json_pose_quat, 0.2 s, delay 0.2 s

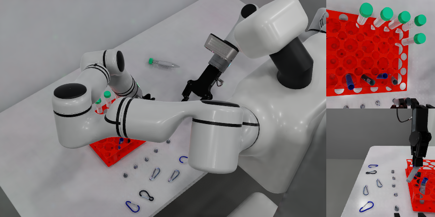R 291 -39 101, 0 82 -57, 100 0 0, 34. L 334 94 133, 0 -35 -94, 0 -94 35, 13. Camera -217 565 1118, 43 -42 -80, -70 -72 0
{"right": {"position": [0.291, -0.039, 0.101], "rotation": [0.328, -0.627, -0.628, -0.325], "gripper": 0.034}, "left": {"position": [0.334, 0.094, 0.133], "rotation": [0.177, 0.984, -0.002, 0.002], "gripper": 0.013}}

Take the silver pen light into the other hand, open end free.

{"right": {"rotation": [0.328, -0.627, -0.628, -0.324], "gripper": 0.033}, "left": {"position": [0.306, 0.036, 0.124], "rotation": [0.264, 0.965, -0.005, 0.001], "gripper": 0.000}}
